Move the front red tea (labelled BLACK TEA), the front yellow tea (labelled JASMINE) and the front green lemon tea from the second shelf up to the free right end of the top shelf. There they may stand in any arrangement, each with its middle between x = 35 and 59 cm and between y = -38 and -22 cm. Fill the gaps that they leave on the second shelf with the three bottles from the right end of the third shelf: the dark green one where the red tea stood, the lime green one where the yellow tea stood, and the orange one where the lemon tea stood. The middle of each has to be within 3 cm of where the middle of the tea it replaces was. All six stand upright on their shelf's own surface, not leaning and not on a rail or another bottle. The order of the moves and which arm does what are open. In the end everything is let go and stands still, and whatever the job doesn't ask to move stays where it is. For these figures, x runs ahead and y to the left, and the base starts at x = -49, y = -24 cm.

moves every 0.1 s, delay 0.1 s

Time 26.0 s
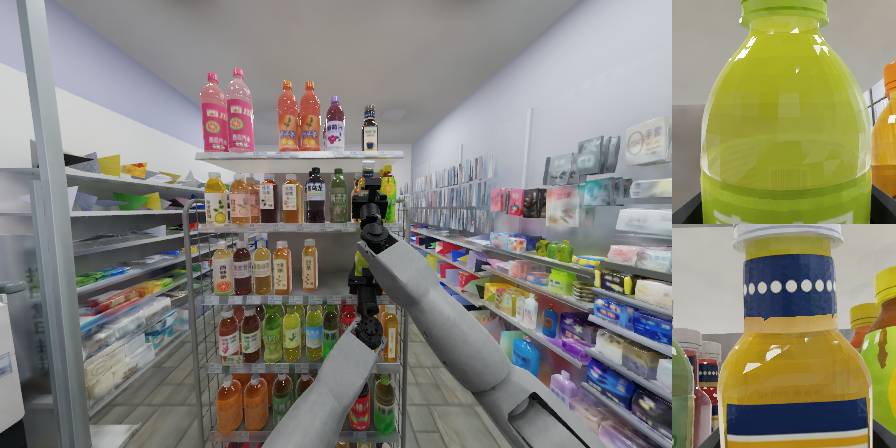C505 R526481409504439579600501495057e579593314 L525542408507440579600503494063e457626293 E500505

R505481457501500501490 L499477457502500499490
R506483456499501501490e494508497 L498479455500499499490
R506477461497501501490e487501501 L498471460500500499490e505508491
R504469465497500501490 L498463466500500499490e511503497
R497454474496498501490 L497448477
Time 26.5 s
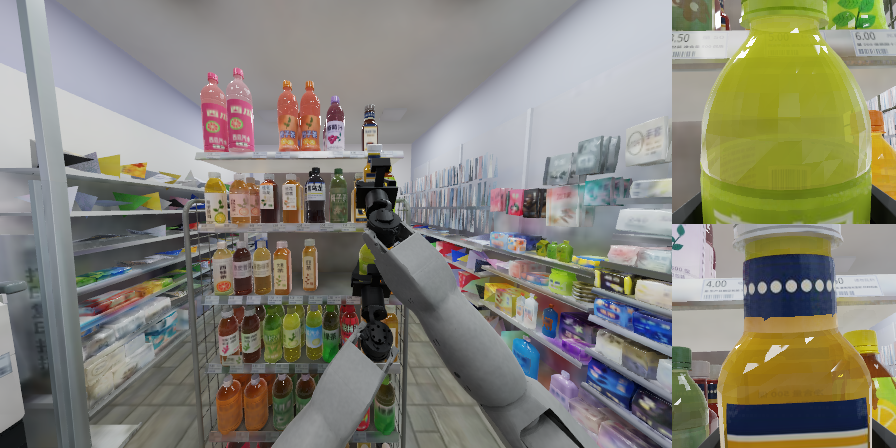C505 R527474392505443582600500494057e577593314 L526535391508443582600504493063e456630290 E500505

R498439480497498501490 L498436483503499498490
R501425488498499502490 L498424490504499498490
R500419492498499501490e474435518 L498415491505500498490
R497420496497498501490e476430514 L499414490506500498490
R494420498497497501490 L500416491506500499490
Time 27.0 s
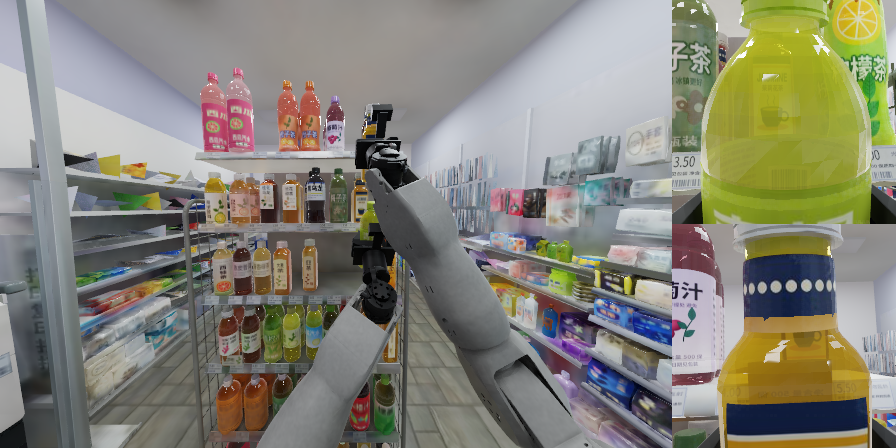C505 R526448388503451587600500496057e568573321 L526509388507445583600503493063e463620299 E500505

R494424499497497500490e487425506 L500426493505500499490
R497427500496498500490e491425502 L500434494504500499490
R499436502496499500490e495432499 L499446495503499499490
R501444503496500501490e496438496 L499456497503499499490
R501456504496500501490e498449495 L499465500503499499490
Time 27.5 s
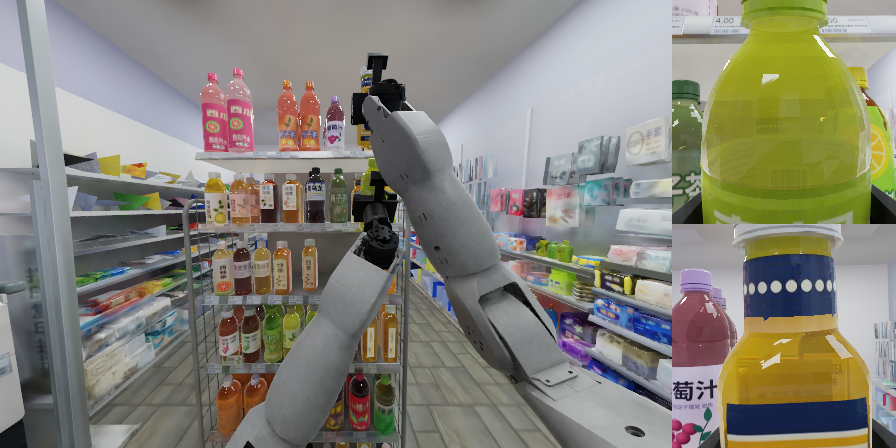C505 R523423392499459591600499500057e562546323 L526482387507443582600503493063e469603310 E500505

R501467505496500501490 L498472503503499499490e496476512
R501482502 L498480500e494483509
R501492499 L496485496503499499490
R501497497 L493489495503499498490
R502498498 L494491496503499498490
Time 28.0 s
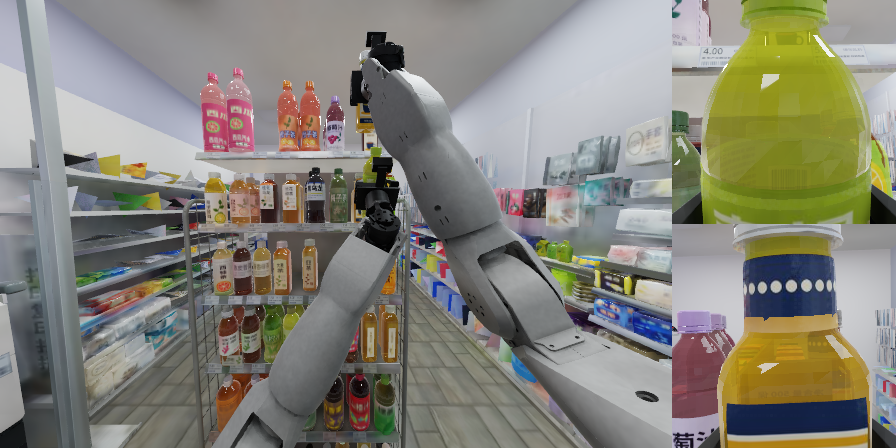C505 R522413394499464593600499501057e561532321 L528476389508443582600504493063e470596314 E500505

R502497498 L495491495503499499490
R502497498e505498500 L496491495503499499490
R502497498 L496492496
R503497497 L497494497
R504496498 L498496498
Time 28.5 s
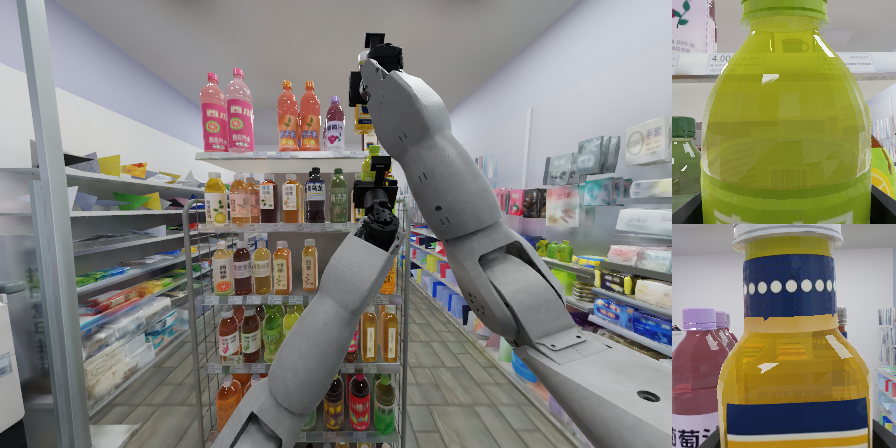C505 R522414394499464593600500501057e561532321 L527475389507441581600503493063e469596314 E500505

R503497498 L499498499
R502499500
hold
hold
hold
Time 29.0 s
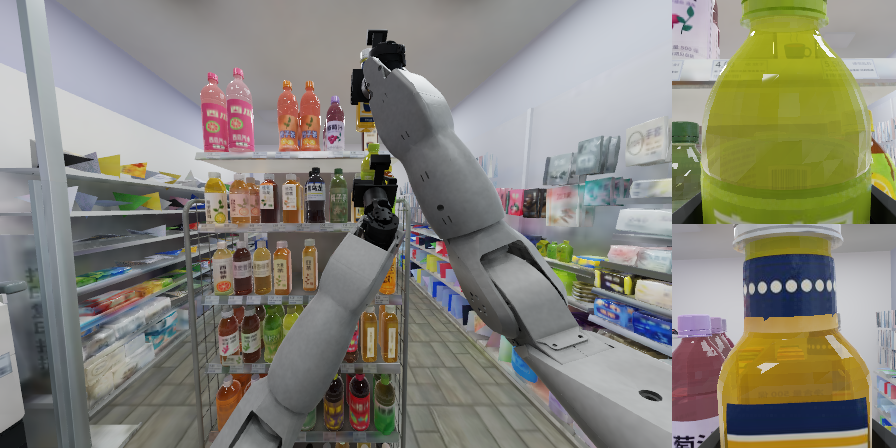C505 R523413393499463593600500501057e562532321 L526474388507441580600503494063e469596314 E500505

hold
hold
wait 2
R499501507499500500490 L500499509502500500490
R499502515498500500490 L499499518504500500490
R499504526497500499490 L499502532503500500490
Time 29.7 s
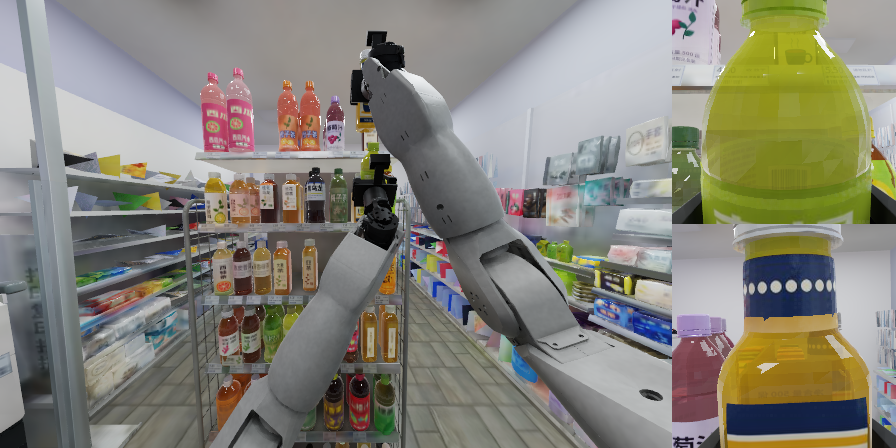C505 R523413396500464593600500500057e562530321 L526472390506437578600501493063e469595314 E500505

R499505533496500499490e508485497 L499507542501500501490
R499506537496500500490e508483496 L500509543e494487506
R504504537496500500490 L499508539e495487506
R507504533 L499509530
R505505529498501500490 L498511525498499500490
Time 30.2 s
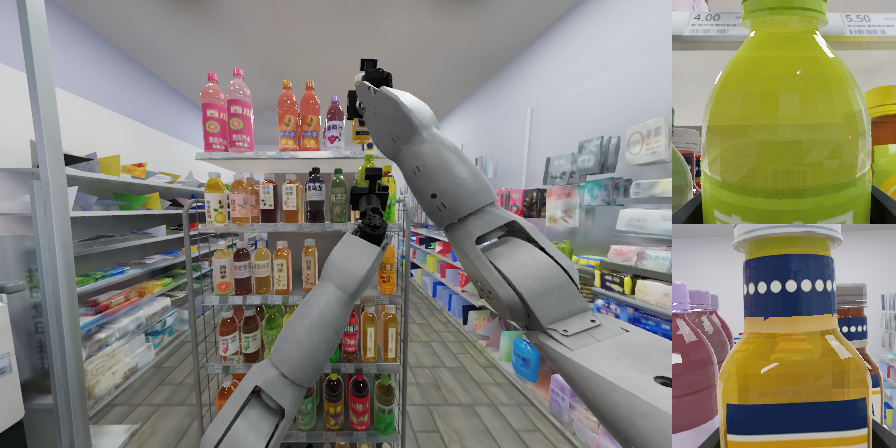C505 R522417412499470595600500501057e563525320 L526476407507437577600503493063e467591316 E500505

R500508523 L501514522492500500490
R499509520 L503514522486500500490
R496509512 L503509521482501500490
R495510508e505502501 L503503518482501499490e508480506
R495509503e507503501 L503501516483501499490e507477507
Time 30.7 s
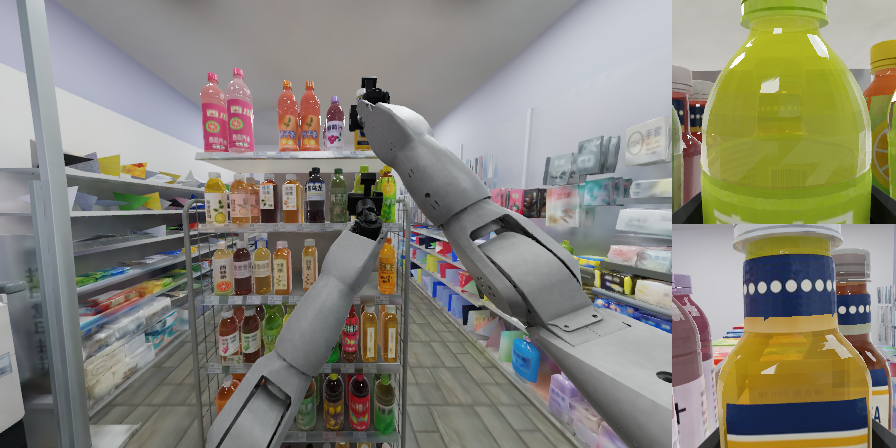C505 R524421422500471596600500500057e563524319 L525483418506453588600501494063e470588317 E500505

R498509501 L502502515484500500490
R504506499 L501504511489500500490
R505505500 L503506506494500500490
R502504501499500500518 L505506502497501500515e493496502
R501504501499500500518 L504506502498501500515e490495502
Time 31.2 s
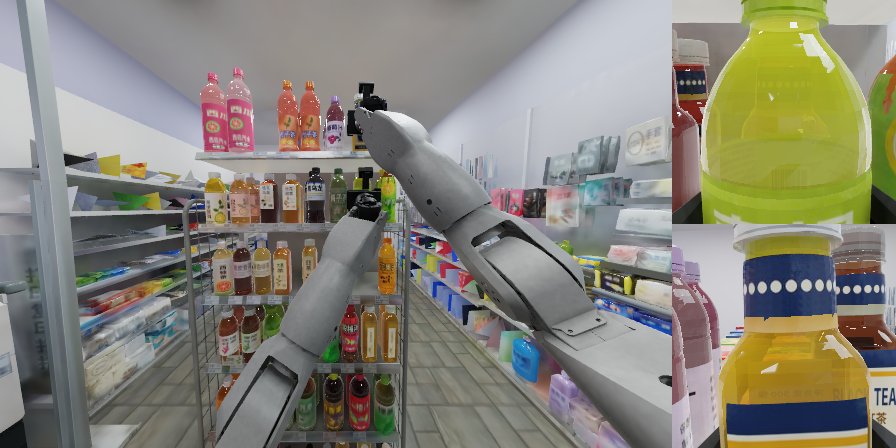C505 R522424423499471596600499501057e565526320 L525484423505470595600499494064e472581319 E500505

R500502500500500500517 L503503501499501501514
R499506502 L498508504
R499510506 L500513506496500501500
R500511507497500499500 L502515507496500501500
R499508505 L502512505
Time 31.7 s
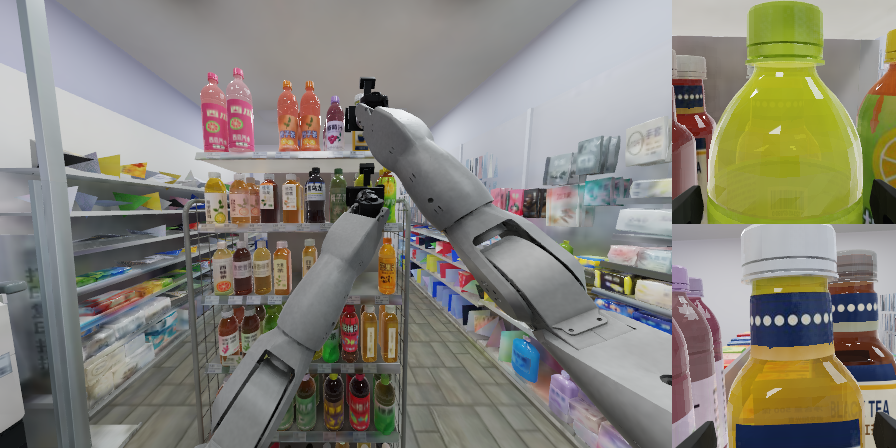C505 R522421420499469595600500501073e565526320 L525481422506469595600499493077e471579320 E500505

R499507504 L501507503
R500505503 L502505502
R500503502 L501502501
hold
hold
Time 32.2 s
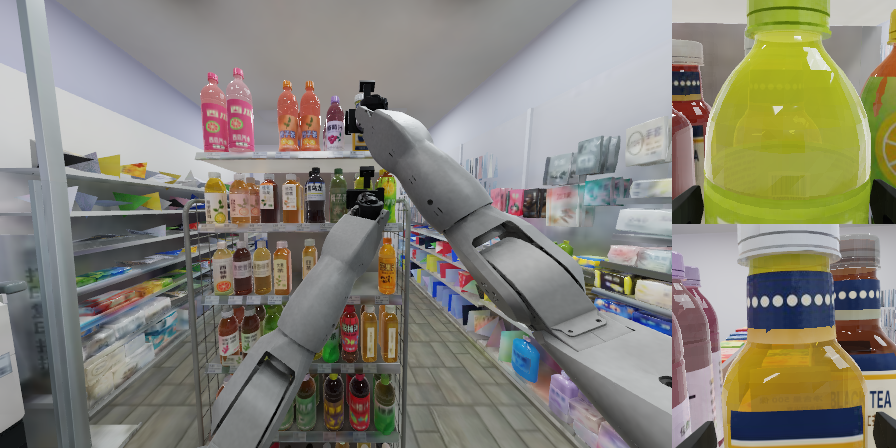C505 R522423421499470595600500501073e566526320 L526483423506470595600499493077e471580320 E500505

R500499491 L500500491
R500499482 L499500482
R500501467 L498501467
R500503457 L498503457
R500517454502499501500 L496517452503500500500e487533489
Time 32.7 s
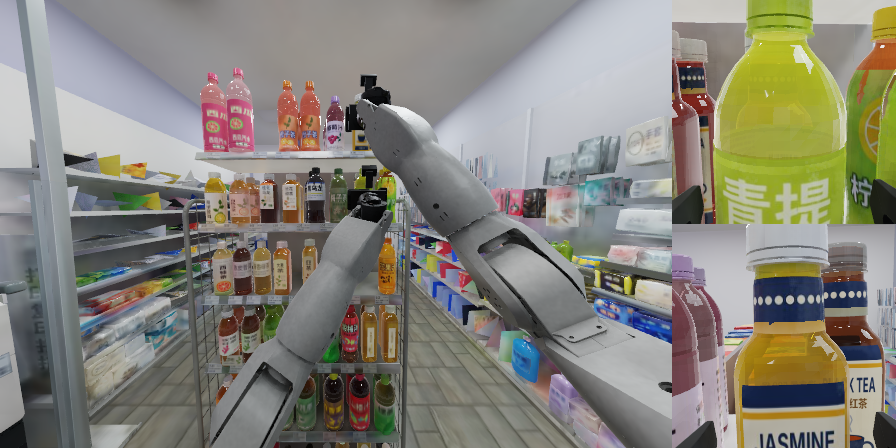C505 R523423410500471596600500500073e568533321 L525484412506471596600500494077e469587317 E500505

R499531457504499500500 L497530453505501500500e484543484
R503553469503501500500e520558505 L498550465503504500500
R508566480501503500500 L498563476501507499500
R516574493499506500500 L501572488500513500500
R521575499499508500500 L502577497500517501500
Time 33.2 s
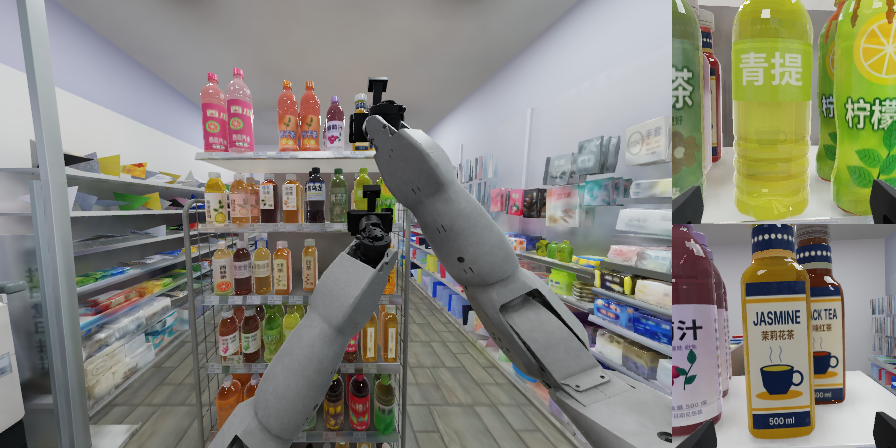C505 R526444394503466594600501497073e575555322 L527505395516466592598499482077e459607308 E500505

R524577502499510499500e509570490 L500580502499520501500
R528578502498512500500e504572486 L500580502498522501500e459542461
R526573502497511500500e499567484 L502571502498520501500e469534466
R524568501497510500500e497562483 L503560501498517500500
R517552504498507501500e494548485 L508542504498511500500
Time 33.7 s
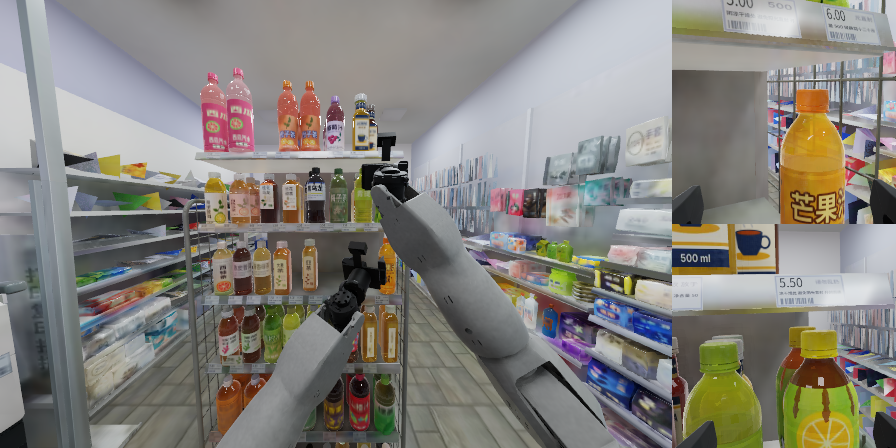C505 R536471395517467593598500482073e578579319 L529537395546467583588500452077e443624294 E500505

R510538508498504501500e491534489 L506527509499505501500
R503519508 L507510511
R501504506499499501500 L508501510500501500500
R502497505e486502500 L508497510499501501500
R502496506e482503500 L508495508
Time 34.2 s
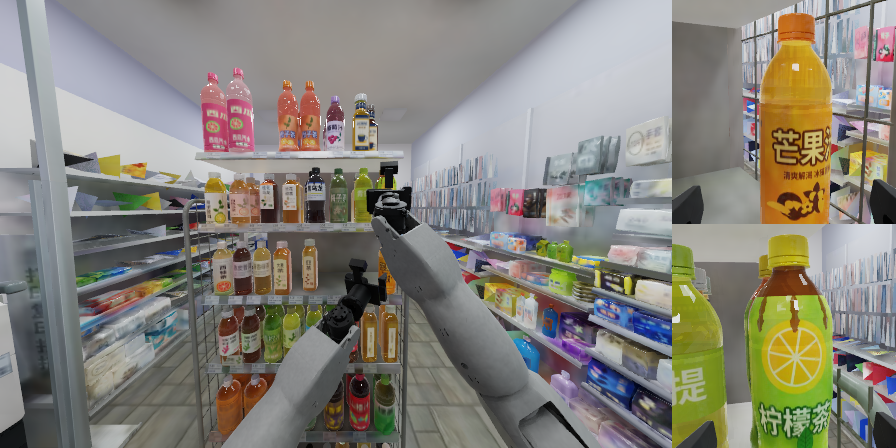C505 R541484399522470593597499476073e576592315 L532548400552470580584499445077e441626291 E500505

R498499504 L505496505
R493504503 L502497502
R496503501 L502498499
L501498499
L501498499
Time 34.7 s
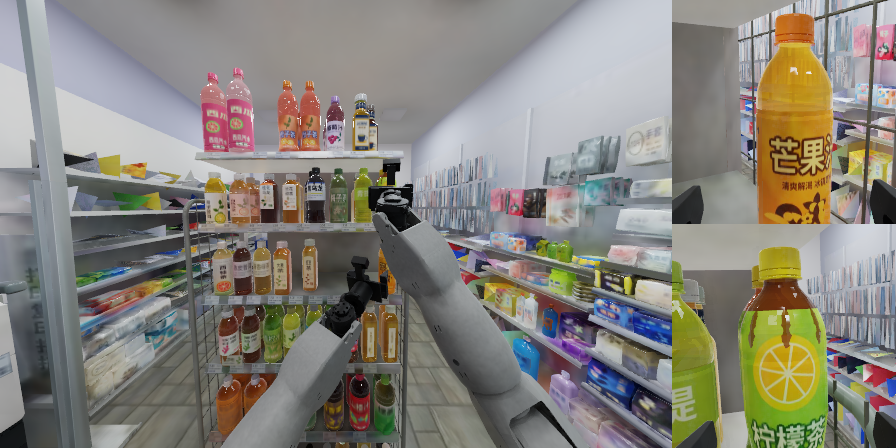C505 R542483400523470592597501476073e573592315 L533547402553471580583500445077e443624293 E500505

L501498499
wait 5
R501500510 L508500509
R503500521 L515500518
R507500532e495491504 L523499531
R510497534e494489505 L527497536
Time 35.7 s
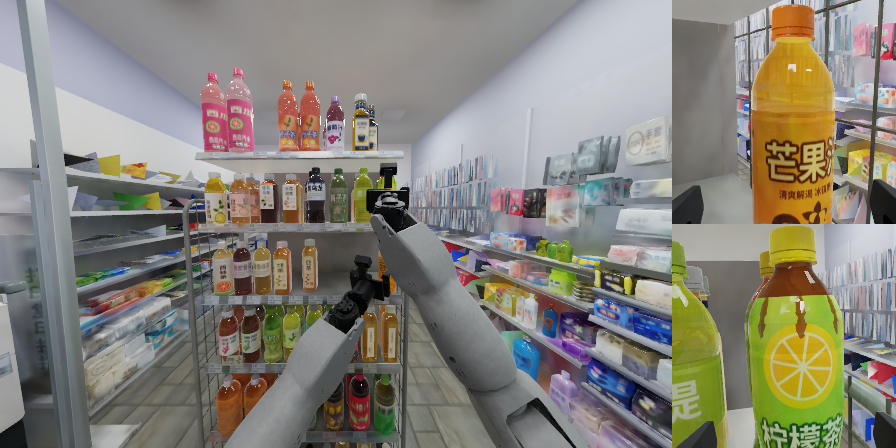C505 R541485407521471593598499478073e572591315 L538548408553471579583500444077e448622297 E500505

R512496533 L526497539
R509496531 L525496536
R508495523 L518497526
R507495517 L512498517
R505496510 L506498508e512496503
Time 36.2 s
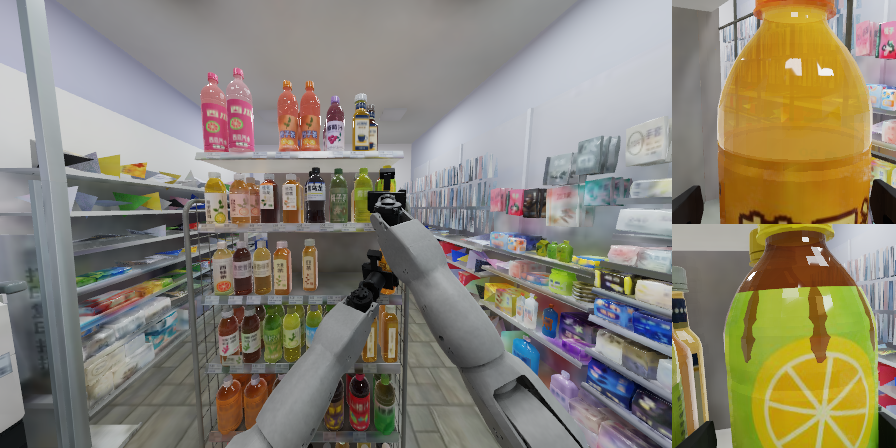C505 R545485420522471593597501477073e571587317 L549547422553471579583499444077e458614304 E500505

R503496505 L503501506e508499500
R502497502500501500460e495498501 L501502504499499500460
R501497501500500500460e495499500 L500502502499499500460
R499498500500500500460 L500501501500500500460
R499498500500500500460 L499502501500500500460
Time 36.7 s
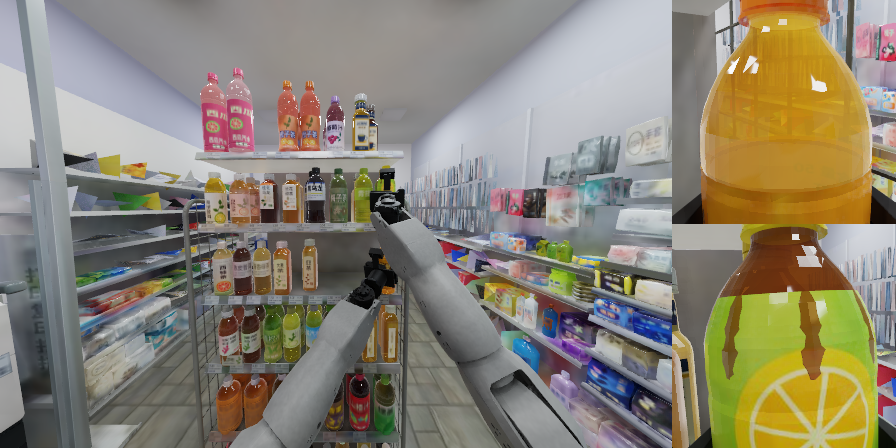C505 R546484422523471593597500476064e571586317 L550546423553470580583500444061e461613304 E500505

R499497500500500500460 L499503501500500500460
R499497499 L499503501500499500460
R500498499 L499501501
R500498499
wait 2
R500496496504500500490 L499498496503500500490
R499493492508500500490 L499495491507500500490
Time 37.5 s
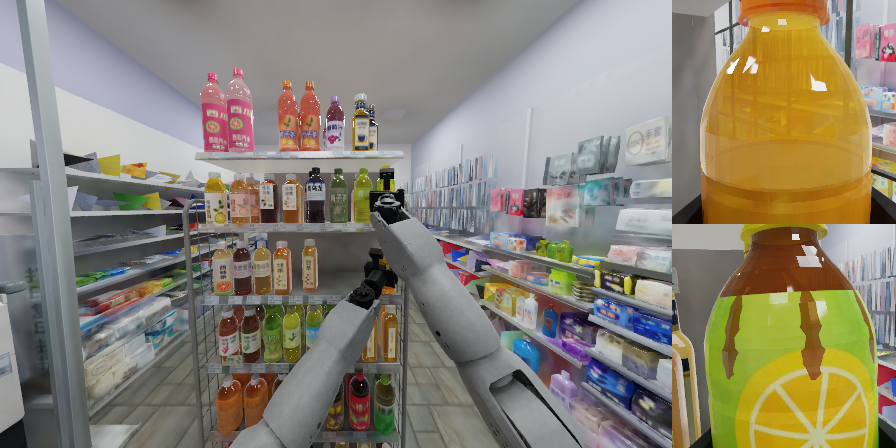C505 R546484422523471593597500476063e571587317 L550546423553470579583500445061e461613304 E500505

R500494488513500500490 L500493484513500500490
R502492483517500500490 L501493479516501500490
R505493481519501500490 L501493477517501500490
R506494481519501500490e505520491 L501494476518501500490
R506490482517501500490e501514494 L501491478515501500490
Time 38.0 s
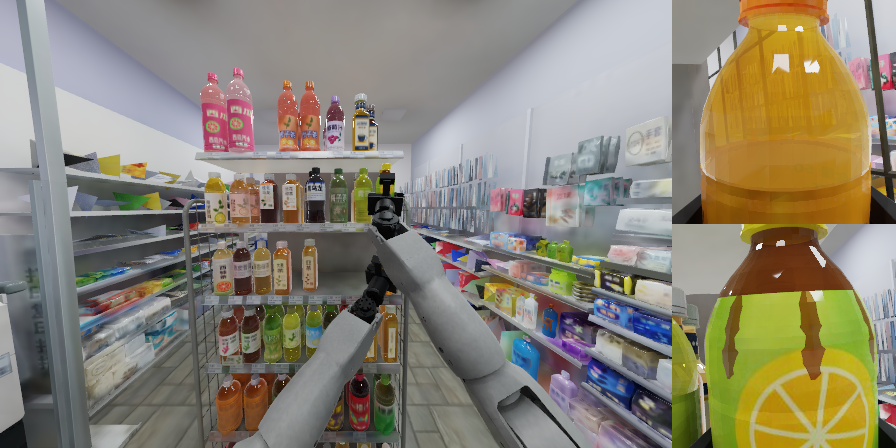C505 R544483417522451585597505478063e573592315 L550545416552453571584512447061e458616302 E500505

R505485482514501501490 L500487480513501500490
R502480480510501501490 L500482480508501500490
R502474475508501501490 L500478477506501500490
R503475467505500500490 L499475469504501499490
R503477461 L499474463503500498490e497510491
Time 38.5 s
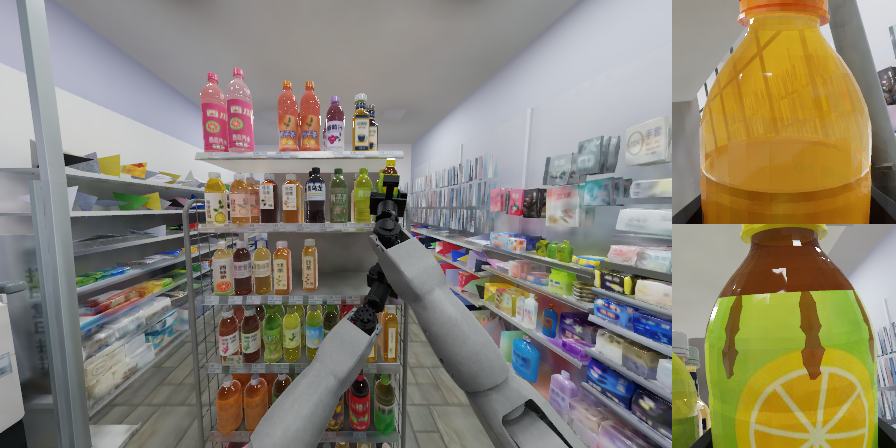C505 R544480411522440577597508479063e574596313 L550544408554446565583521448061e454619300 E500505

R505477454502501501490e495506497 L499474456501501498490e497514488
R507481453499501501490e491507497 L499476453500501497490
R505475458498500501490 L499468457500500497490
R498467462498499500490 L497460464500499497490
R500451474497497500490 L496444477501497496490
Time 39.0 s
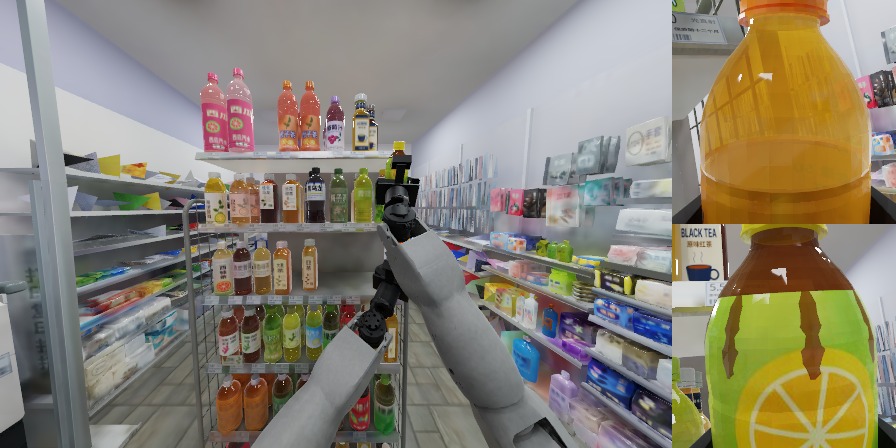C505 R545472394522444580597506478063e572596313 L551538391554449567583519448061e453623296 E500505

R504436479498496500490 L494431484502495495490
R505423486499495500490 L495418488504491494490
R504418490499494499490 L496411487505490493490
R502417495498492499490 L497411487506489493490e540465525
R501416497498490499490e501421512 L498413488506488494490e540461524
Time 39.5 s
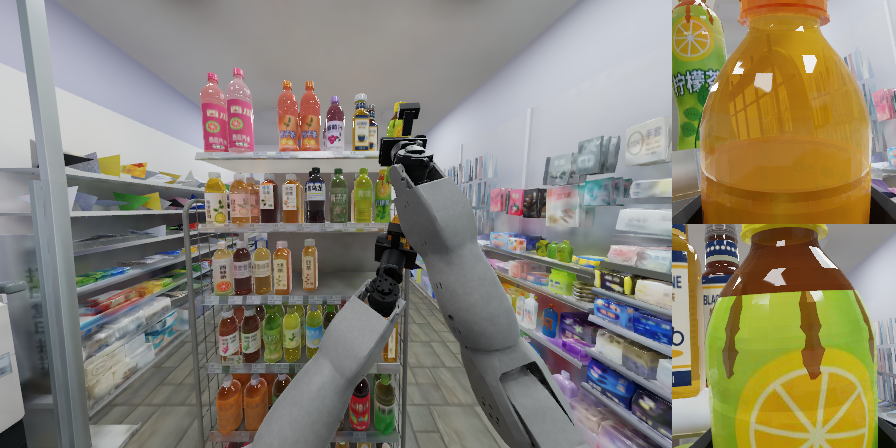C505 R545447390513452587599502487063e568575320 L549511389540448575591514461061e462615303 E500505

R503418498498491499490e504421508 L497423490505488494490
R504420498497491499490e507421504 L498431490504490494490
R506430500497493499490e507428500 L497444492504492495490
R508439501497495499490e508435497 L497454495504493496490e508466516
R510451503496497500490e508446496 L498464498503495497490e499469515
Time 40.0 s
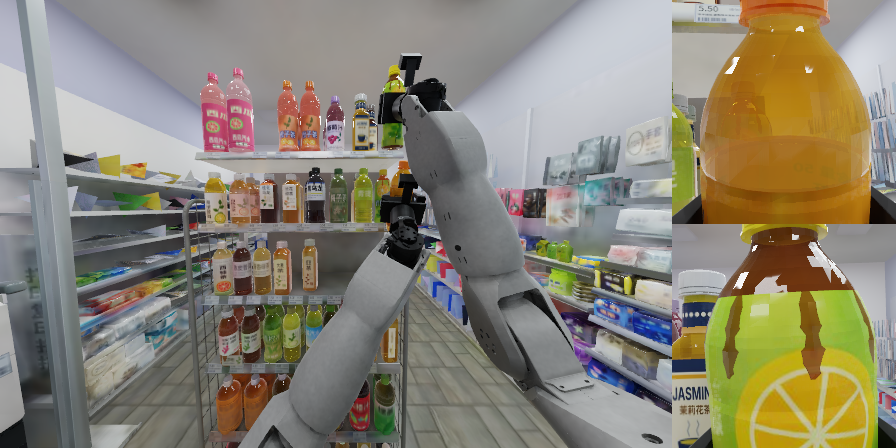C505 R542422394498460591600499502063e569548323 L548484388521444580598507479061e476600311 E500505

R510463504497498501490 L497468500503496498490
R506478500 L493476499503497499490
R504489498 L493484496503499499490
R503495496 L497489494
R503495496 L498490493503500499490
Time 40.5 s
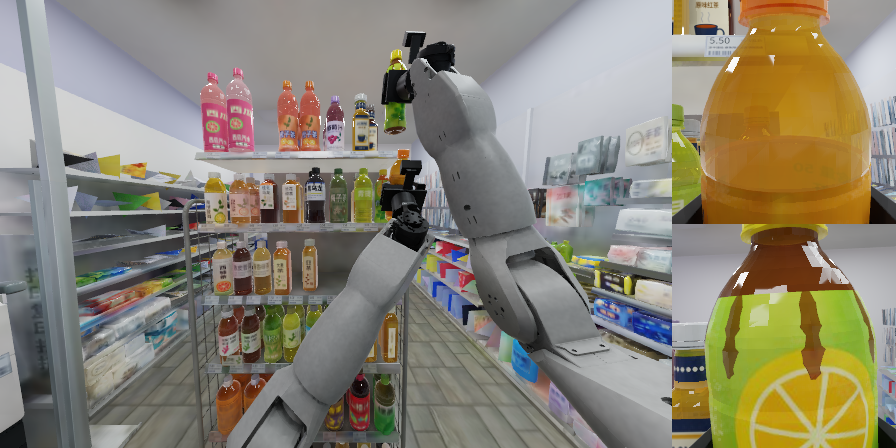C505 R544412397495465593600499505063e570534322 L547477391517443581599506484061e477592315 E500505

R503494496 L498489493503500499490
R503494495 L498489493503500499490
R503494496 L498490494
R502495496 L499493495
R502497498 L499496497
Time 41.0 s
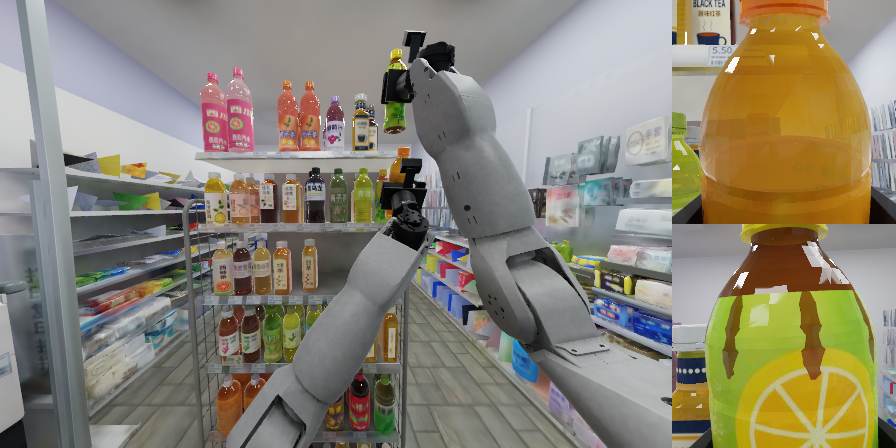C505 R544411396495464593600499505063e570534322 L547476390516442580599506484061e477592315 E500505

R502498498 L500498498
R502498499
R501498499
hold
hold
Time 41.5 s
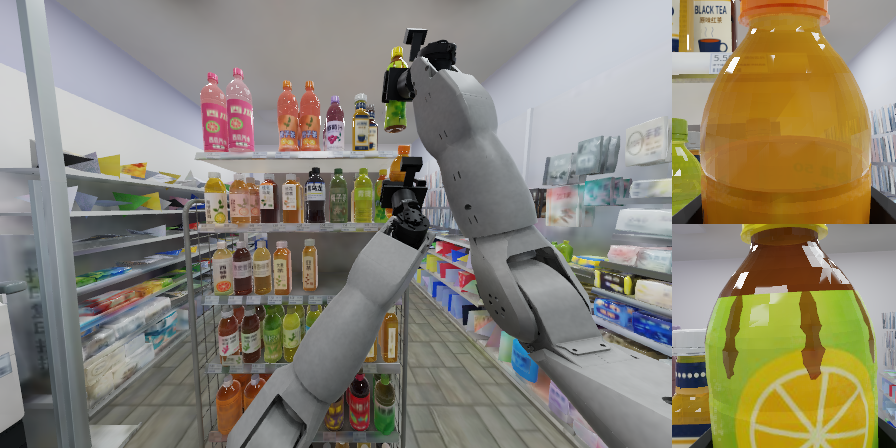C505 R544410395495463593600500505063e570534322 L547475389516441579599506484061e477591315 E500505

hold
hold
R500502508498500500490 L498499509502500500490
R500503515 L496499518504500500490
R499504526497500500490 L495502533503500500490
R497505533496500500490 L496506543502499501490e488484508
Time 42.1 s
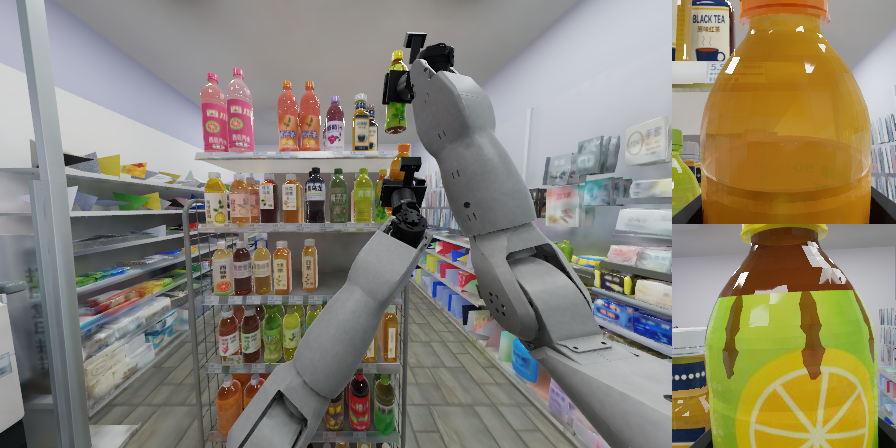C505 R545411401496465594600500504063e570532321 L547473393517437576598506483061e476589316 E500505

R497507538495500500490e506484497 L496508544e488483508
R497507538496499499490e507483496 L495508542
R499505532 L494508532499499499490
R507504528498501501490 L499512525497500500490
R504506523 L503514520492501500490e499493502
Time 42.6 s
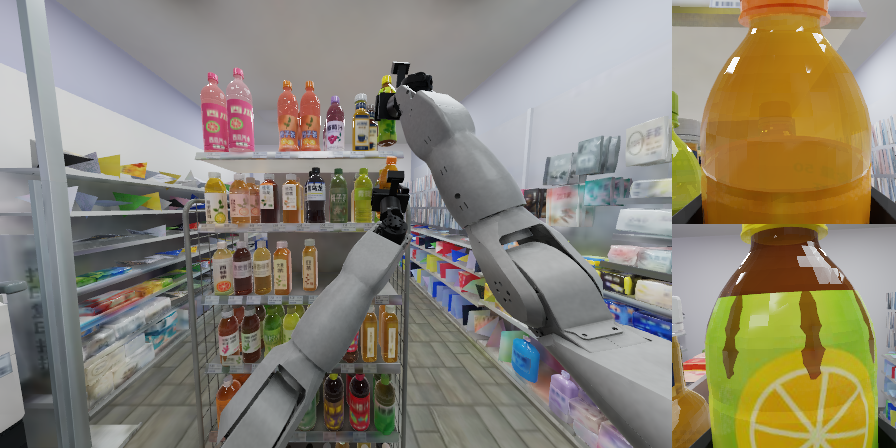C505 R545415419496471596600500504063e571527320 L544478411515438577599506485061e474584318 E500505

R497508519 L503515520487501500490e499491503
R493509512 L499509519483499500490
R493511507 L496503517482499500490
R494510503e507506501 L498504516481499499490
R496510501e509506501 L502506514483500500490
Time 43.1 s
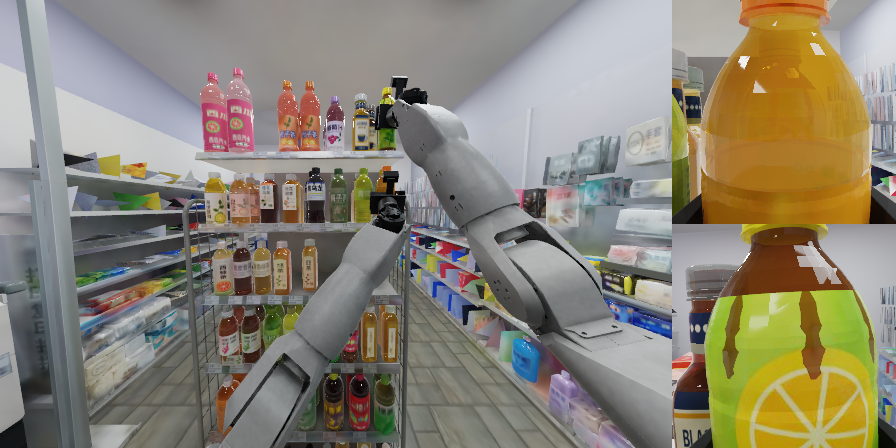C505 R545419425497471596600501504063e571527320 L544483420516461591599502483061e476579319 E500505

R500508500 L504507508489500500490e500486503
R504505500 L504508505494501500490e492490504
R503503500500500500515 L502506503498500501514
R500503500499500500515 L496507505498499500509
R499502500499500500514 L495507505498499501508
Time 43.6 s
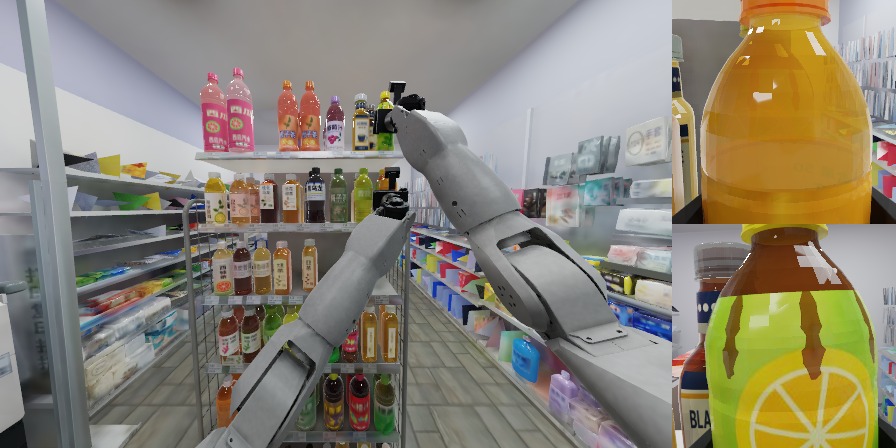C505 R544421424496470595600500504068e573529321 L547483421517470594598499482065e477575320 E500505

R499507503 L498510505e493499501
R498511506497499499500 L499512506
R498513507497499499500 L497512507
R499510506 L498510505
R500508505 L499508504
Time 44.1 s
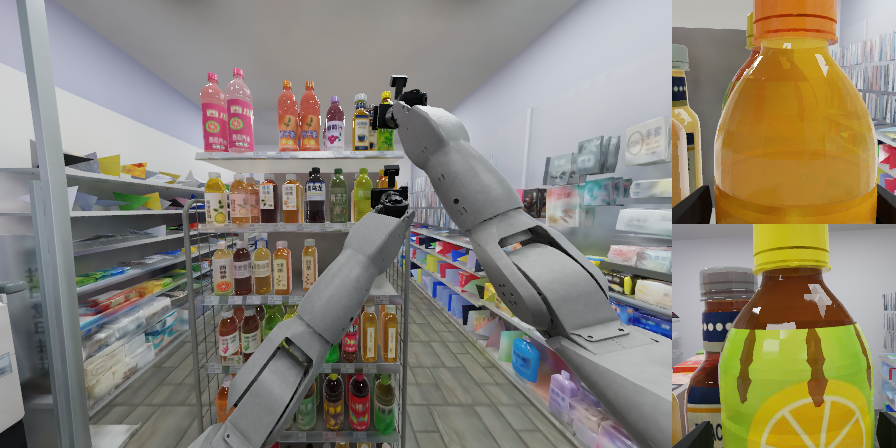C505 R544419423496469595600500504076e573528320 L547482420517469594598499482069e476574320 E500505

R500505503 L499507504
R500502501 L499504503
L498503502
L499502501
hold
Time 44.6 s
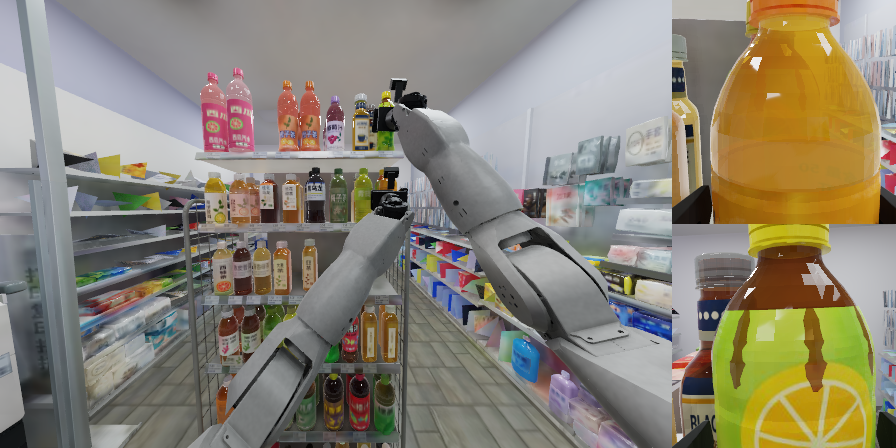C505 R545420424496470595600500504076e574529321 L547484421517470594598500482069e476575320 E500505

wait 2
R500500491 L499500492
R501499482 L498500483
R501501467 L496502467
R503502457 L495502456
R503505453502500501500 L494502453503501499500
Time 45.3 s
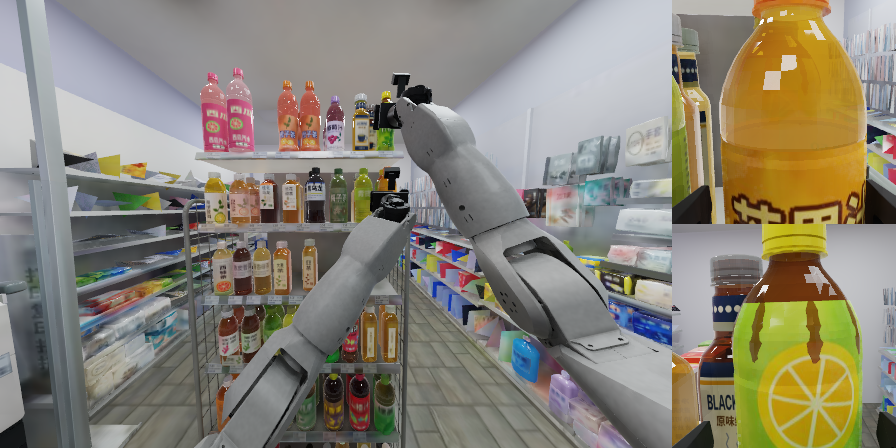C505 R544421415496471596600500504076e575533321 L544485414516472595599500484069e474579319 E500505

R502506454503500500500e517522501 L496503455504502499500
R500507461504500500500e520518500 L497505462504502499500
R504505466504501500500 L499504467504502499500
R505503478504501500500 L501503477504501499500
R501504487e517506498 L502501484504501499500
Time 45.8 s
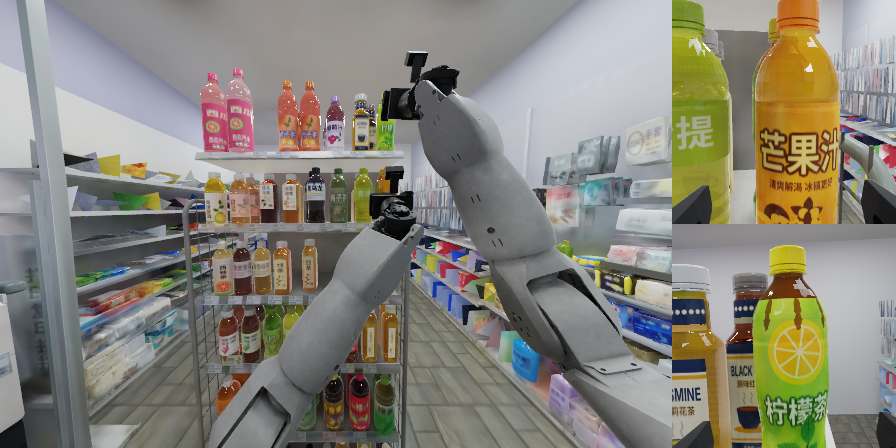C505 R546423395496466594600500504076e582542322 L541488396515467593599499483069e470589317 E500505

R500503495e515501498 L502498491503501500500
R504499498 L502497495
R506495498 L502496496
R501496498 L503495495
R500496498 L504495495
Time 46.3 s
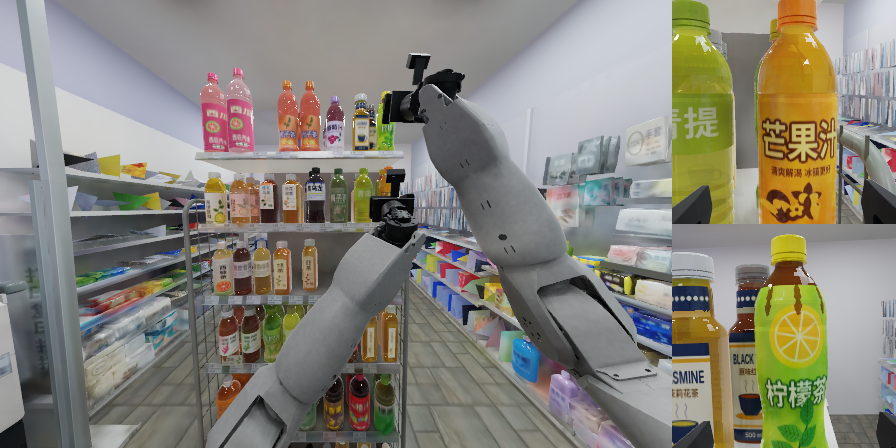C505 R545426394495466594600499505076e585544321 L540489394515465593599500484069e469591316 E500505

R500496497 L503496496
R500497498 L502498498
R500498499 L502498498
L501499499
hold
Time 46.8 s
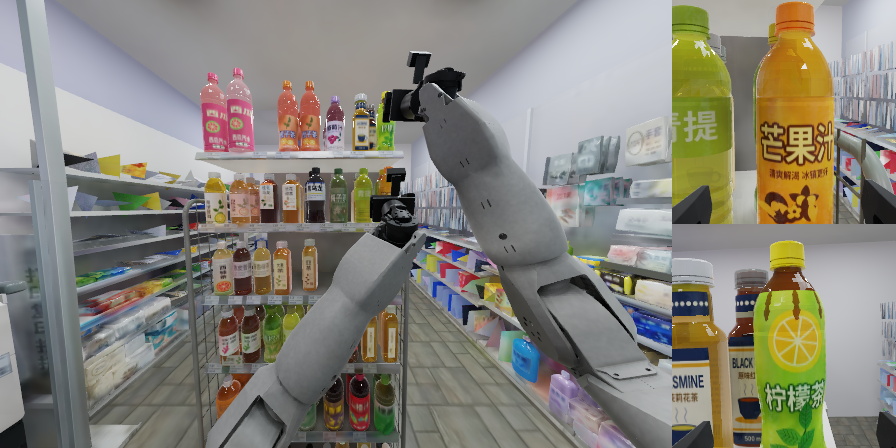C505 R546425393496465594600500505076e585543321 L541488394515465592599500483069e469591316 E500505

hold
hold
hold
hold
hold
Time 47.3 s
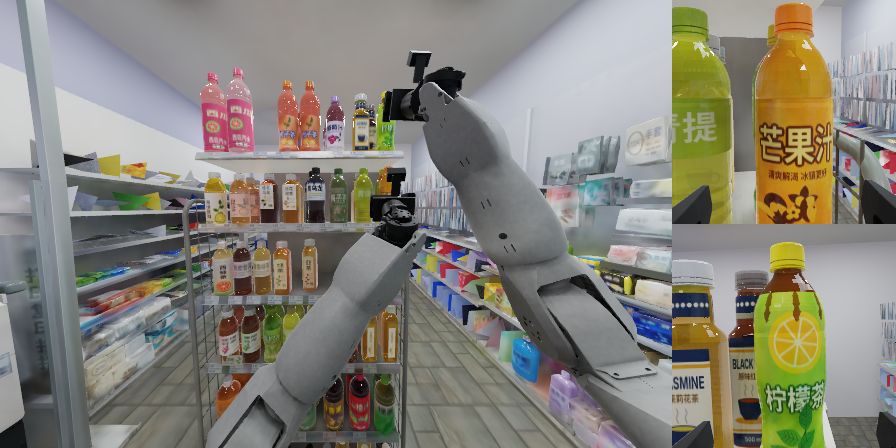C505 R546425393496465594600500505076e585543321 L541488394516464592599500483069e469591316 E500505

hold
hold
hold
hold
hold
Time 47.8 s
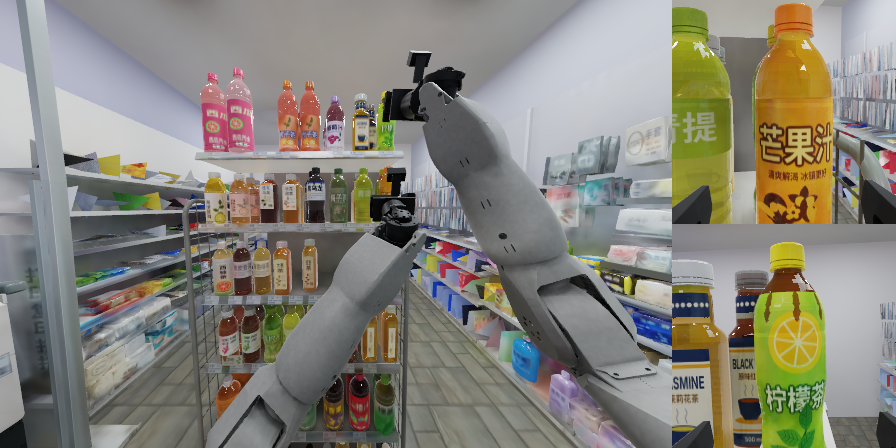C505 R546425393496465594600500505076e585543321 L541488394516464592599500483069e469591316 E500505

done
